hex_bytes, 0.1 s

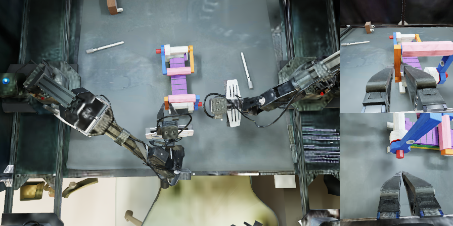R 139 970 217, -60 78 18, -7 -28 96, 0. L -19 928 198, -7 22 97, 100 -1 7, 11. Camera 1039, -1 98 18, 100 1 0

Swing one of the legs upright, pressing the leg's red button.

800800800800800800FFF8008008007F97FD7FCFFF
